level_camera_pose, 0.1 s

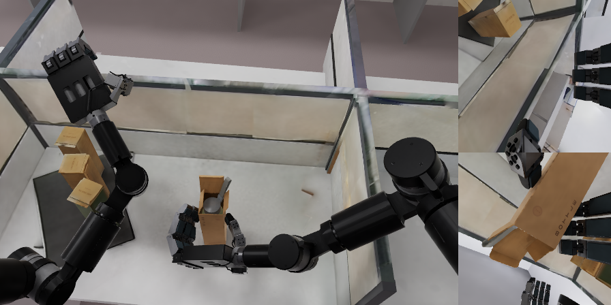R -40 885 427, 12 -6 99, 99 12 -11, 52, tips -108 -57 137, -125 -131 135, -90 -137 135, -66 -156 128. L -304 629 689, 11 82 57, -93 -13 35, 91, tips -110 51 140, -142 153 136, -116 172 135, -91 192 127. Camera 1032, 0 81 59, 100 0 0
R490721357512494599599512489052t500500500i500500500m500500500r500500500 L424657422511582557407487535091t500500500i500500500m500500500r500500500

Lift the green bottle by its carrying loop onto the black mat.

R491721357512494599599512489051r500499500 L441643418517575564417476551090i499501500m501499500
